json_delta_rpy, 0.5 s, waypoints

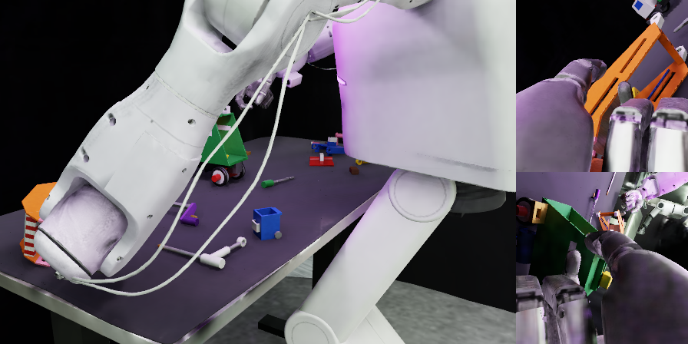R 484 -113 182, -49 69 -53, -82 -15 56, 14, tips -36 -84 196, -33 -102 193, -18 -75 99, 1 -78 91, 19 -87 80. L 369 470 104, 47 -85 24, 38 -5 -92, 24, tips -43 79 196, -41 110 196, -17 75 101, 3 76 93, 21 82 84. Camera -227 922 338, 54 -80 -26, -83 -56 0

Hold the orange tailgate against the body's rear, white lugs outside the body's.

{"right": {"position": {"x": 0.2, "y": -0.1, "z": -0.1}, "grip": 0.17, "thumb": {"thumb_x": 0.2, "thumb_y": -0.4, "thumb_z": -0.2}, "index": {"index_x": 0.1, "index_y": 0.4, "index_z": -0.2}}, "left": {"position": {"x": 30.9, "y": 24.6, "z": -22.0}, "rotation": {"roll": 0.4, "pitch": 2.5, "yaw": 2.5}, "grip": 0.28, "thumb": {"thumb_x": 0.2, "thumb_y": 0.6, "thumb_z": -0.2}, "index": {"index_x": 0.3, "index_y": -0.8, "index_z": -0.4}}}
